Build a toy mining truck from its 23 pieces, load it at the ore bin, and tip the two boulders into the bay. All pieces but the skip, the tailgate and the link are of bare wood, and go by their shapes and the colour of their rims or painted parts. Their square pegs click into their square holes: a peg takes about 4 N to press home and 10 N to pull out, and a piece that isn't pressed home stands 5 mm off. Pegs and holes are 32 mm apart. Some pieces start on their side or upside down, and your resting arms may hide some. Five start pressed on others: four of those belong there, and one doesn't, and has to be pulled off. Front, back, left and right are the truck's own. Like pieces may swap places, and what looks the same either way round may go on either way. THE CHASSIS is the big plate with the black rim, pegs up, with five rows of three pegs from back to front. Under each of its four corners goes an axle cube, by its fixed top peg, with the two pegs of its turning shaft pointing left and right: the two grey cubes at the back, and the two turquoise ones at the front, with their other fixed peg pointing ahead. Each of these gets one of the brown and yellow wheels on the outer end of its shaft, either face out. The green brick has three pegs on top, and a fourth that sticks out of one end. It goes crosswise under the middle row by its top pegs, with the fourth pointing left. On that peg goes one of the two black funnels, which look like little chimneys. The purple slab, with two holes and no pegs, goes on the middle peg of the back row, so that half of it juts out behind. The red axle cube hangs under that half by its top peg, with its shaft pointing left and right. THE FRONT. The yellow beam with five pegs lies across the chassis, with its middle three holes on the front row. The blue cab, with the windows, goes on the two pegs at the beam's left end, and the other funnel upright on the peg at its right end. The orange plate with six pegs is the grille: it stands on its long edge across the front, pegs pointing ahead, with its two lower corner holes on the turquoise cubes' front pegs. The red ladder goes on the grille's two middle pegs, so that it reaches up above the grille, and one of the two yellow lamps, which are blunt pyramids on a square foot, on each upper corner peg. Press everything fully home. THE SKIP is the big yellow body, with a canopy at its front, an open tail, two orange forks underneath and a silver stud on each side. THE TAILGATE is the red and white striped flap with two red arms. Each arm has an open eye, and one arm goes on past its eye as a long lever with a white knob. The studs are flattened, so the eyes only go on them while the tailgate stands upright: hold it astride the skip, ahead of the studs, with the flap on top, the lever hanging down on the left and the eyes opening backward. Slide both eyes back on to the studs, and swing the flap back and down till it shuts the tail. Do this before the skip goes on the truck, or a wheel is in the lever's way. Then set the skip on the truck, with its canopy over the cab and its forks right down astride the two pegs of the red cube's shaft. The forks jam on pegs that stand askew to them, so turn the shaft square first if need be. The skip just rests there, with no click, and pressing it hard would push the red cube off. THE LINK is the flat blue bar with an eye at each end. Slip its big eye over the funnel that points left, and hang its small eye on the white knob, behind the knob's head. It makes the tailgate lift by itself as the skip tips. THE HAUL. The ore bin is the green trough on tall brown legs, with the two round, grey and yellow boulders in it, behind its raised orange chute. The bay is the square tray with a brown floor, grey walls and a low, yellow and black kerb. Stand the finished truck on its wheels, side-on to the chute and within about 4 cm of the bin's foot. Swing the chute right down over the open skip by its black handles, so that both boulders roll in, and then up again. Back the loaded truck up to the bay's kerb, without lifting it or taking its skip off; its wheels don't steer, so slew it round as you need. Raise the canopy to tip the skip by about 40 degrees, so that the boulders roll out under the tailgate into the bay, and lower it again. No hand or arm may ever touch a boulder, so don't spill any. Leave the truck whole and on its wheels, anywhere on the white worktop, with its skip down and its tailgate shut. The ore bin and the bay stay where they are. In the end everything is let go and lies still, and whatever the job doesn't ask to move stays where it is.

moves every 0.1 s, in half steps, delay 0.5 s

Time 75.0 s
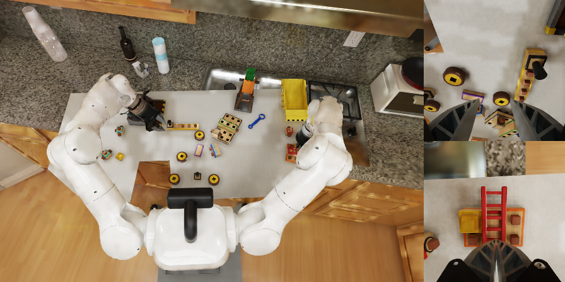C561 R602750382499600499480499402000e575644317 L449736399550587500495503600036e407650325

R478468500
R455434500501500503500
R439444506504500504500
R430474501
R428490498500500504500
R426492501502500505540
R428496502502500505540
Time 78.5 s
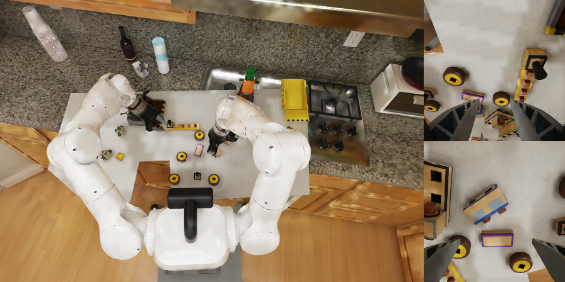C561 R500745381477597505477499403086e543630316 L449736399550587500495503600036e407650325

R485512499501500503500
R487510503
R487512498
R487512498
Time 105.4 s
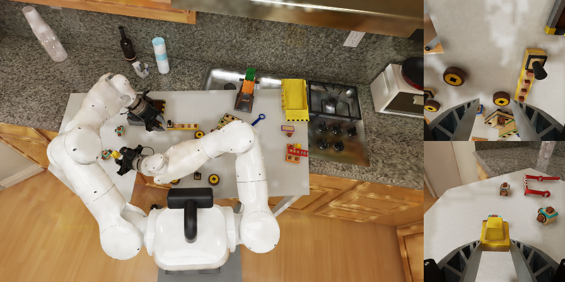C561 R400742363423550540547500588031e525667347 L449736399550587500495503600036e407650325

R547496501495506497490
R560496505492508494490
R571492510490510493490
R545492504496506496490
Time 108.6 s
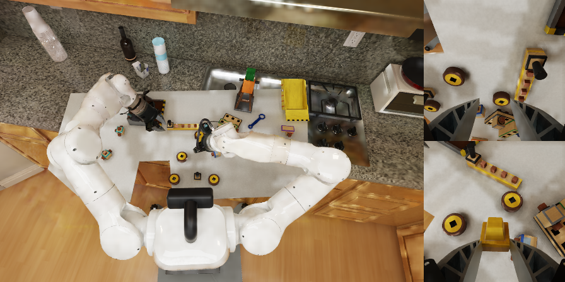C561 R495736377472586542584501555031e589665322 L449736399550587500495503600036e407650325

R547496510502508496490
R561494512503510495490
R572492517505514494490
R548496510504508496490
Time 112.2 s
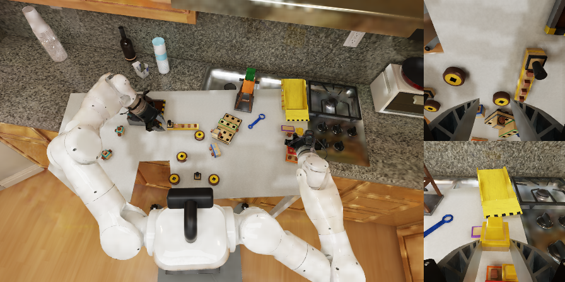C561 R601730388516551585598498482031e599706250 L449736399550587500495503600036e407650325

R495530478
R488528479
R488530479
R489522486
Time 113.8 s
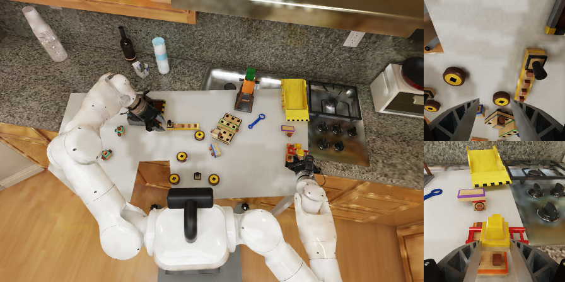C561 R604749372518549585598499479031e586705231 L449736399550587500495503600036e407650325

R502514496
R504518496
R506516496499502502490
R506516496
R506516496497500501490
R505512498
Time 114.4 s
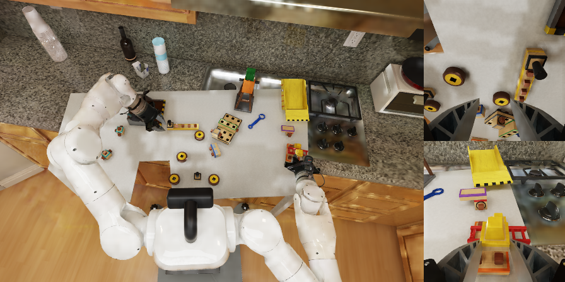C561 R603750371518549585598499480031e585705231 L449736399550587500495503600036e407650325

R504508500
R503504499
hold
hold
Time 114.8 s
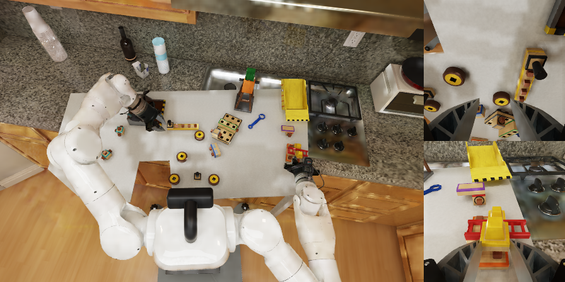C561 R604753371518550585598500480031e585705230 L449736399550587500495503600036e407650325

hold
R504502497
R504504497502502501490
R503504499
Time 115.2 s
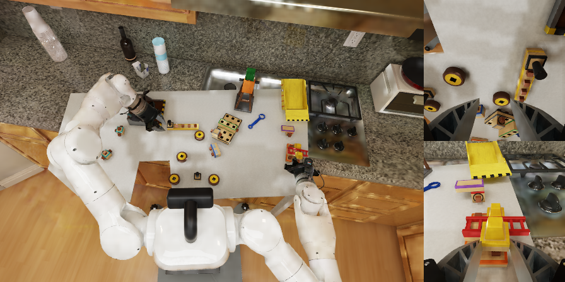C561 R604754371518550585598500480031e586705231 L449736399550587500495503600036e407650325

R501504498
hold
R502502501
R500502500
hold
R500500500
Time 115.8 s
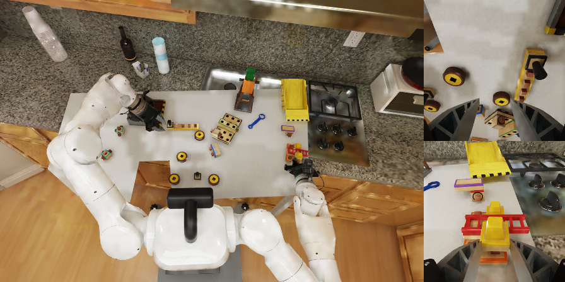C561 R605755370518550585598500479031e585705230 L449736399550587500495503600036e407650325

R502500501
R500502500
hold
R498502499
hold
R499502497
R501502498
R500508500
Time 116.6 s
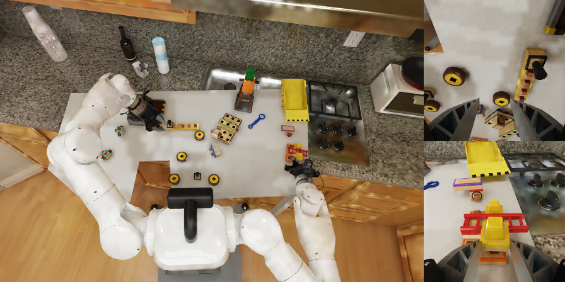C561 R605755370518550585598500479031e585705230 L449736399550587500495503600036e407650325

R499516502
R499520502
R499518502
R499516502
R501516503
R501518498
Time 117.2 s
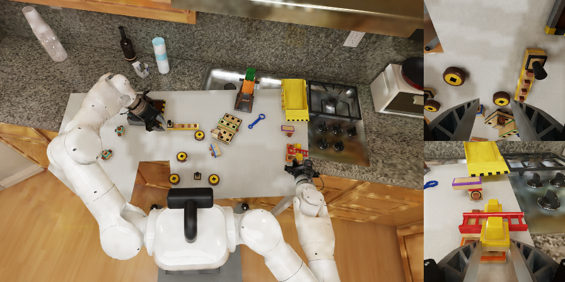C561 R605756370518550585598500479031e585705230 L449736399550587500495503600036e407650325

R500518496497500501490
R499520493
R500522491495500502490
R500522491493500501490
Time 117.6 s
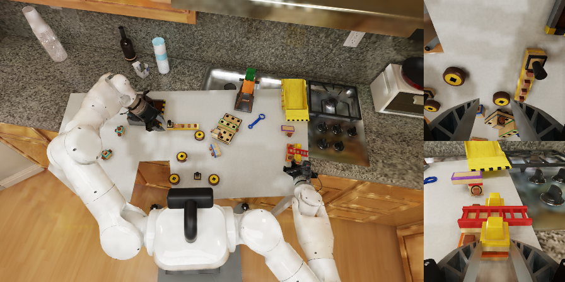C561 R605760370518550585598500479031e586706231 L449736399550587500495503600036e407650325

R500520491495500502490
R500520491
R501520489
R501514494
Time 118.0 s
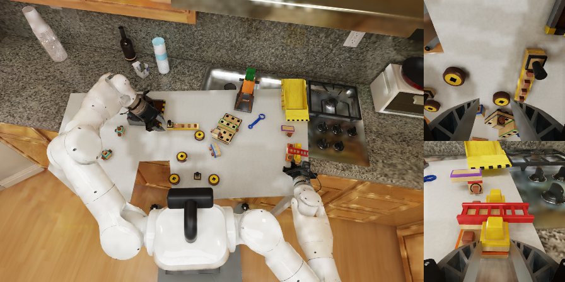C561 R605761370518549585598500479031e586706231 L449736399550587500495503600036e407650325

R500508496497500501490
R501504498
R501500498500500500490
hold
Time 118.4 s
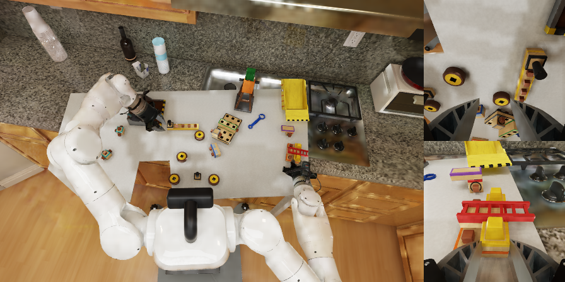C561 R605761371518550585598500479031e586706232 L449736399550587500495503600036e407650325

Re504490502
Re504490502
R498504499
hold
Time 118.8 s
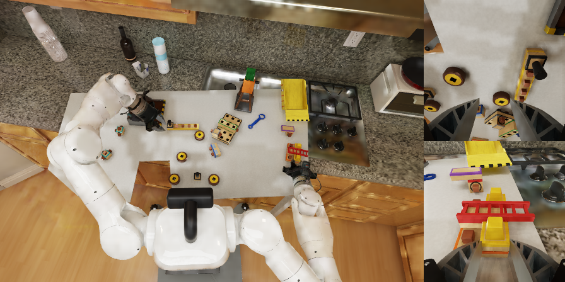C561 R605761371518550585598500479031e587706232 L449736399550587500495503600036e407650325

hold
R501502498500500500514
R501502498500500500512
R501502498500500500510
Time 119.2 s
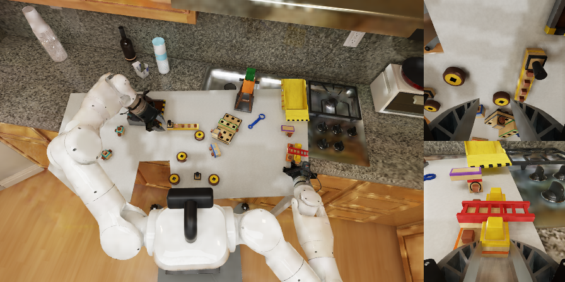C561 R605761370518550585598500479031e587705232 L449736399550587500495503600036e407650325

hold
hold
hold
R499474479
R500446460
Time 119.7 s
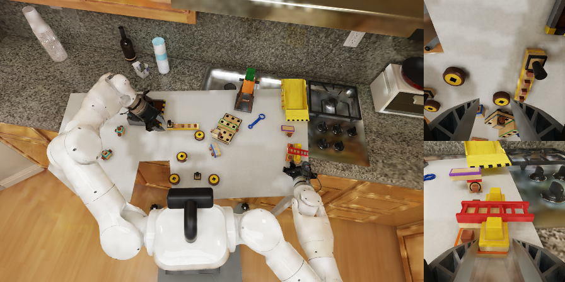C561 R605761370518549585598500479041e586704231 L449736399550587500495503600036e407650325

R517422506
R532416558
R540414587504500497516
R541420589502502496516e569492581
R531426596503502499509e567482591
R527432598
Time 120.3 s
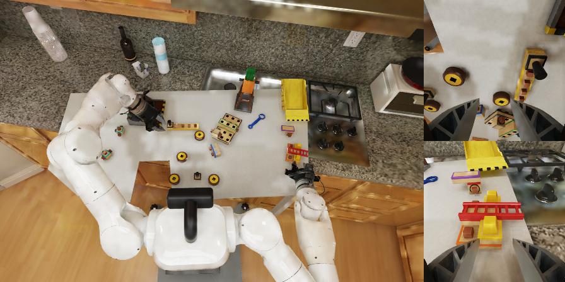C561 R606756366518551584598501479041e584703229 L449736399550587500495503600036e407650325

R521444584
R514450571
R510460565
R507468544
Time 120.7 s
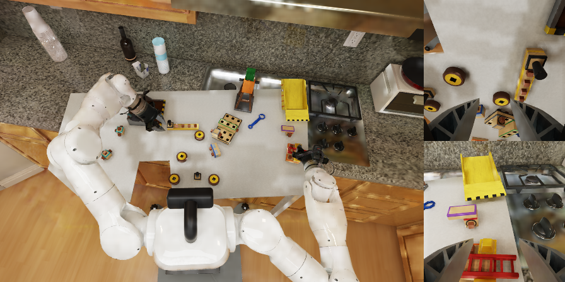C561 R611741382517551584598501480056e595702242 L449736399550587500495503600036e407650325

R506470543500496491500
R500468558496490485500
R495460569495488482500
R499464564494486477500
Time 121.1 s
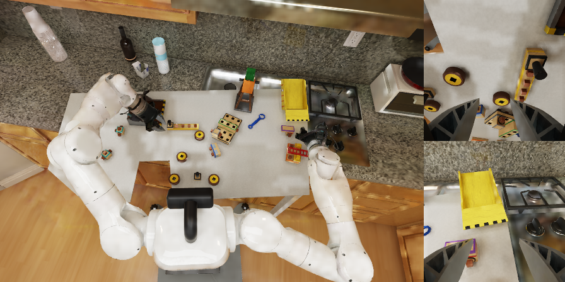C561 R614732399517551584598501479056e604699258 L449736399550587500495503600036e407650325

R493464564494480472500
R490470557493478470500
R491476549493480470500
R489482541493480470500
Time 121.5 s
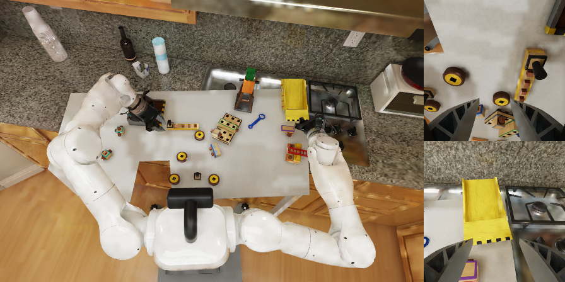C561 R613727409517552584599493484056e607696270 L449736399550587500495503600036e407650325

R487484536493478470500
R486486533491478469500
R485486530493478470500
R483484530494478471500
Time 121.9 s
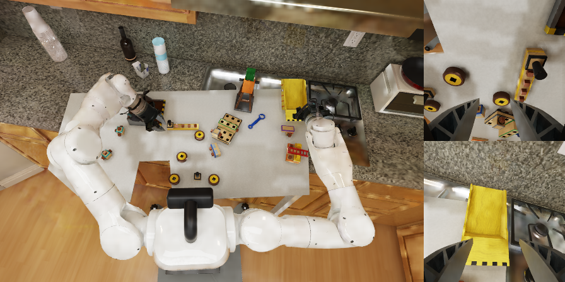C561 R611722422515553583596473500056e608692283 L449736399550587500495503600036e407650325

R483486525493478470500
R481488524493476470500
R480486522494476471500
R481490520493478470500
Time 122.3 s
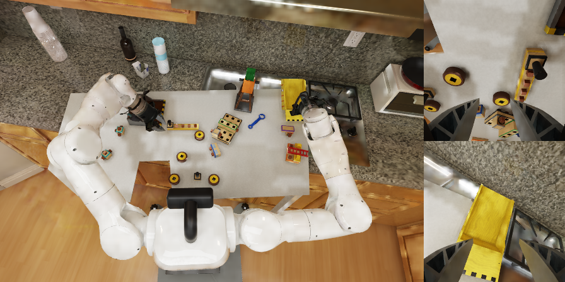C561 R608720429514556582586452518056e607689292 L449736399550587500495503600036e407650325

R480490519493476470500e492500525
R479490516493476470500e494502522
R480496514492476471500
R475496514492474471500
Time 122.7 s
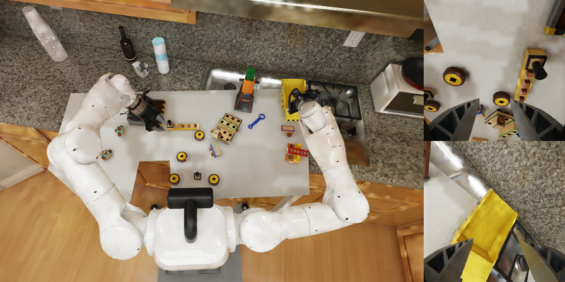C561 R604719433513558580569436535056e606687298 L449736399550587500495503600036e407650325

R479494512494476471500
R478492509494476471500
R473494509492474471500
R473494509492474471500
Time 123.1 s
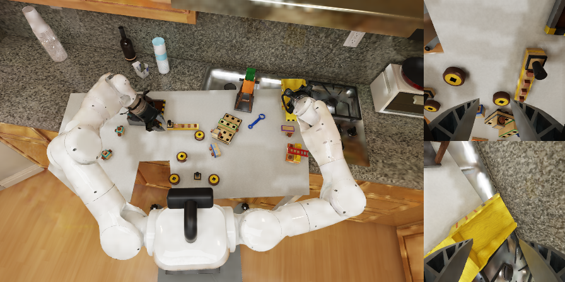C561 R600719437513560579546426549056e605686303 L449736399550587500495503600036e407650325

R477496506492476471500
R476496504492474471500
R475496506491474473500
R476498504491474473500
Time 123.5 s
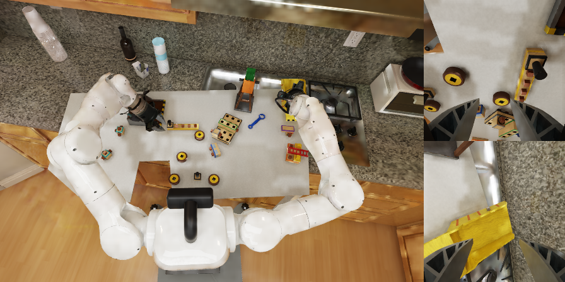C561 R596720438512563577520423560056e603685306 L449736399550587500495503600036e407650325

R474498503491472473500
R473498500491472473500
R473498500491472473500
R472498497490472475500
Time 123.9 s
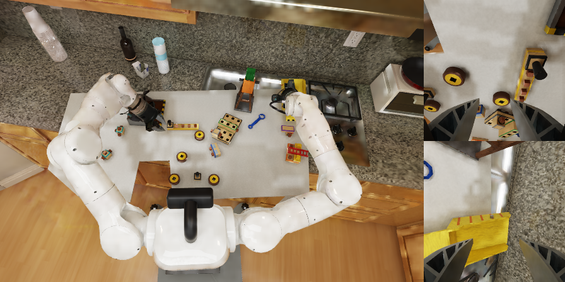C561 R591720439511566574492426567056e602682310 L449736399550587500495503600036e407650325

R472500497490472475500
R473500496490472475500
R471502495489472477500
R471500495489470477500e493502514
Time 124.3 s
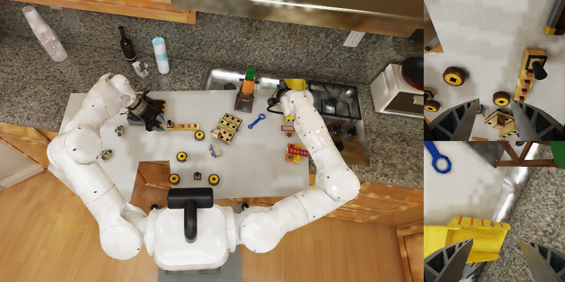C561 R585722439510570571465436568056e600681312 L449736399550587500495503600036e407650325

R471500495489470477500e493502514
R470504492490470479500
R469504491490468479500
R470504489488468479500
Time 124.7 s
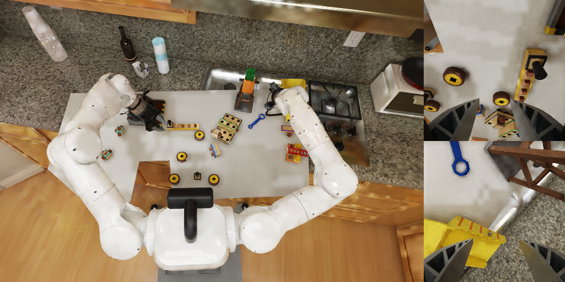C561 R580724438509574566441450563056e599679315 L449736399550587500495503600036e407650325

R465504489489468481500
R468504489489468481500
R468504489488466483500
R466504488490464484500
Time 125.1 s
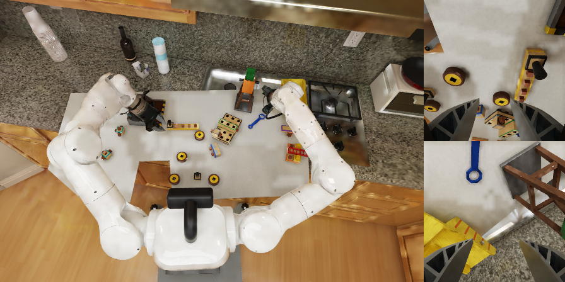C561 R574725436507579561421467551056e597678318 L449736399550587500495503600036e407650325

R469504487490466484500
R463508484489466486500
R461506483488464488500
R467508481488464488500
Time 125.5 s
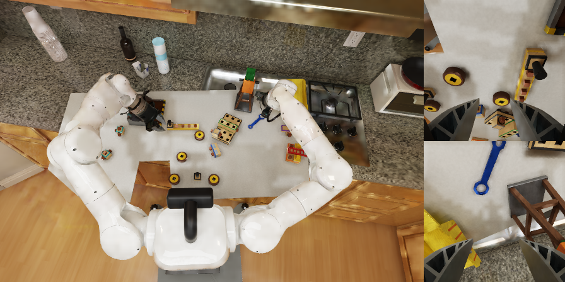C561 R568728433505583555407483533056e595677320 L449736399550587500495503600036e407650325

R464508482489464490500
R462510481491464491500
R469506480492464489500
R473506478489464490500
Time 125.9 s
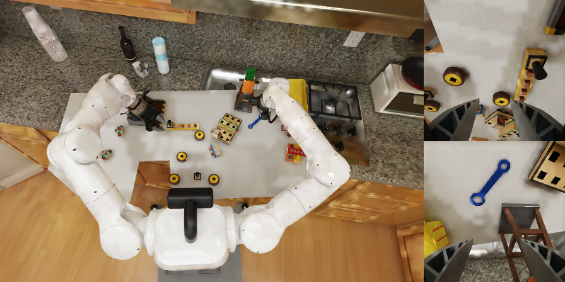C561 R561731430501588548401496509056e593675322 L449736399550587500495503600036e407650325

R472510475488464492500e451432500
R471510477492464494500
R467512477491464496500
R459514475490462497500e478486509
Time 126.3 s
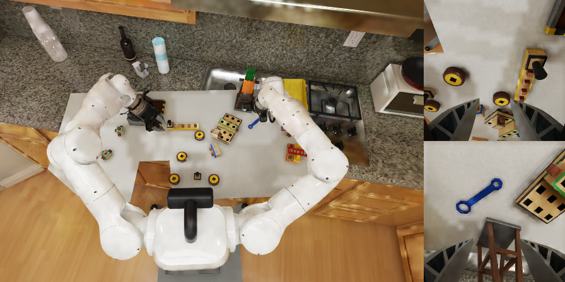C561 R552734426495591540402502482056e589666323 L449736399550587500495503600036e407650325

R461516476492462498500
R466514479494466499500
R467512481496470500500
R471510486496476500500e465476507
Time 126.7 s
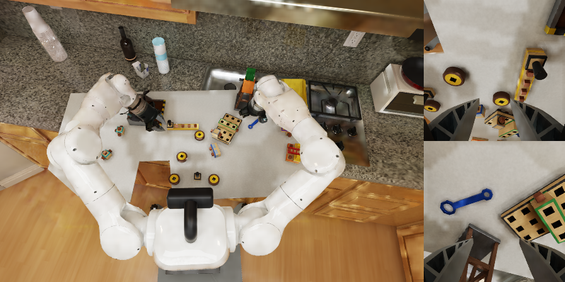C561 R546737421490594531410505456056e581654323 L449736399550587500495503600036e407650325

R486504493498486499500e465472503
R490498497500490500500
R487500494499488502500
R483504494499488502500
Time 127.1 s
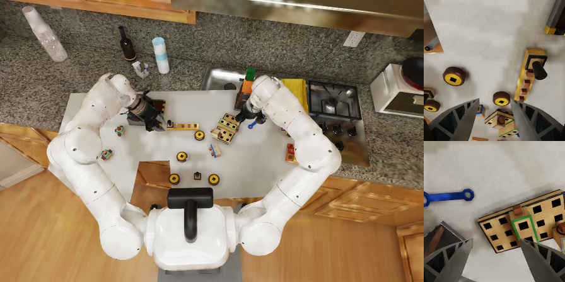C561 R538740416484596523425503434056e577653325 L449736399550587500495503600036e407650325

R485504495500488500500e478488505
R485504495498488499500e475486506
R487500494498490499500
R490500497500492500500
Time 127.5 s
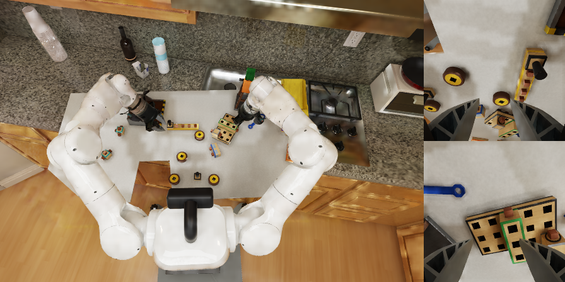C561 R535742414482596519432502426056e572649326 L449736399550587500495503600036e407650325

R493502496
R496500498
hold
R496498498
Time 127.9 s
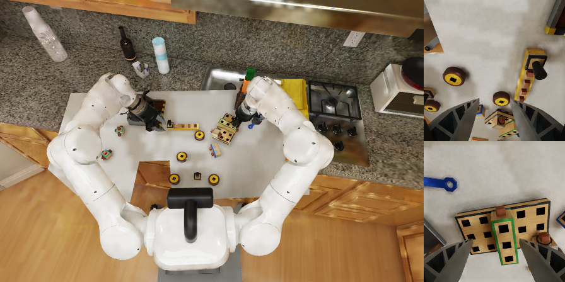C561 R532743413480597517438501421056e569648327 L449736399550587500495503600036e407650325

hold
R489502499499492502500
R482506500499486502500
R484506501500488500500
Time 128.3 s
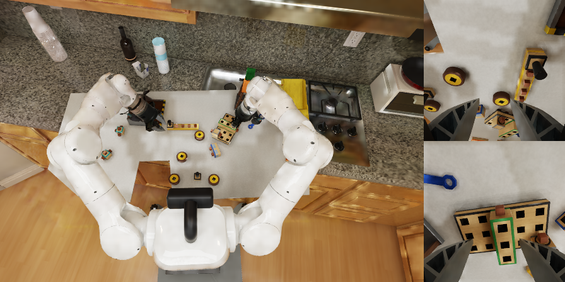C561 R531743413480597516441501419056e568648328 L449736399550587500495503600036e407650325

R484504501500490500500
R484504501500490500500
R486504502500490500500
R486504502500490500500
R491502500
hold
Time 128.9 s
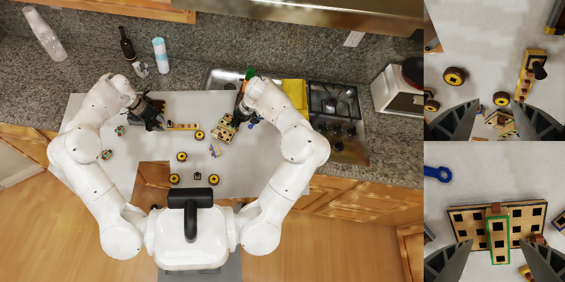C561 R528744412478597514447500415056e567649329 L449736399550587500495503600036e407650325

hold
hold
R492504507
R487510513502498501500
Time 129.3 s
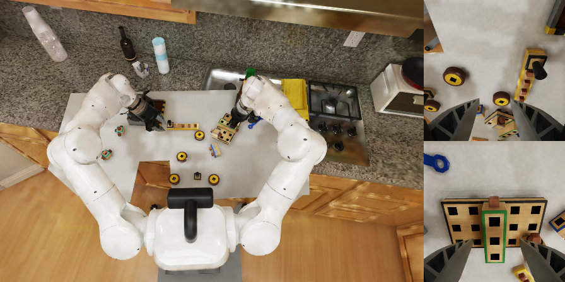C561 R526746412477597512453500412056e565650331 L449736399550587500495503600036e407650325

R487524513
R491530509
R492528503
R492522503
R492520503
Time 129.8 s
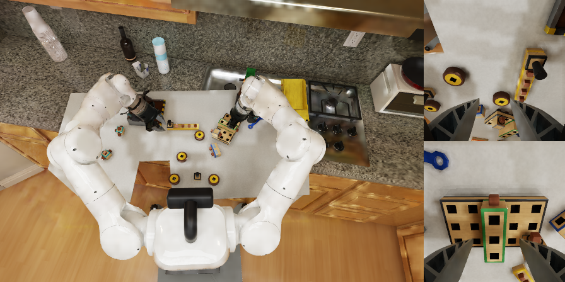C561 R525746413477597512454500411056e565650332 L449736399550587500495503600036e407650325

R495518502
R495514502
R494512504
R495510502
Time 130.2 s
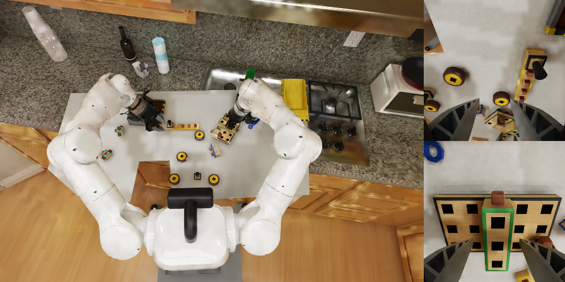C561 R523751415477597513454501411056e564653334 L449736399550587500495503600036e407650325

R496510503
R496508503
R497506501
hold
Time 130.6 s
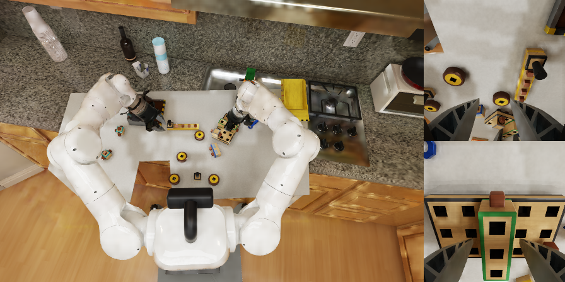C561 R522755415477597512454501411056e563654335 L449736399550587500495503600036e407650325

R499500502499500502460
R499500502499500502460
R499500502500502500460
R499500502500502500470
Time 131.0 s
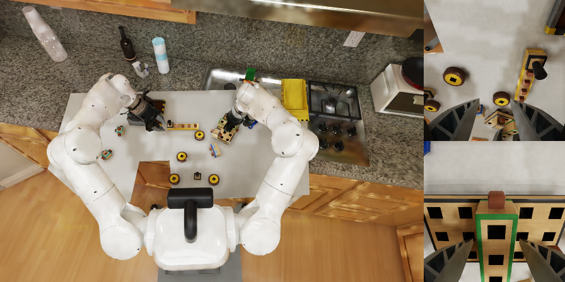C561 R522757415477597512455501411056e563655336 L449736399550587500495503600036e407650325

R500500500500500500470
R500500500500500500470
hold
hold
